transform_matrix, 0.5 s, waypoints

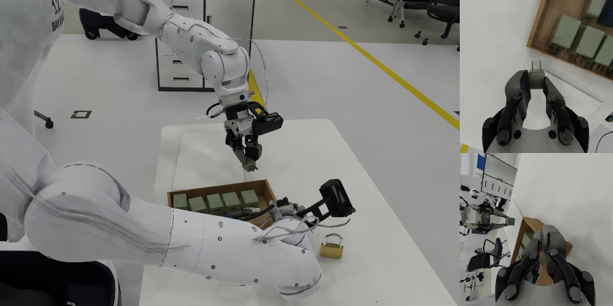R 543 -87 72, 28 88 -39, 38 -48 -79, 0. L 478 90 88, 20 -38 -90, -88 -48 1, 25. Camera 344 -656 612, 10 83 -55, 99 -12 0
right matrix: 0.880 0.384 0.278 0.543 -0.070 -0.475 0.877 -0.087 0.469 -0.792 -0.391 0.072; gripper: 0.000
left matrix: 0.435 -0.879 0.196 0.478 -0.792 -0.477 -0.380 0.090 0.427 0.010 -0.904 0.088; gripper: 0.025

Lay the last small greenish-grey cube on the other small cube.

right matrix: 0.889 0.371 0.268 0.538 -0.062 -0.483 0.873 -0.088 0.454 -0.793 -0.407 0.065
left matrix: 0.101 -0.994 0.045 0.449 -0.894 -0.111 -0.433 -0.039 0.436 0.004 -0.900 0.089; gripper: 0.011
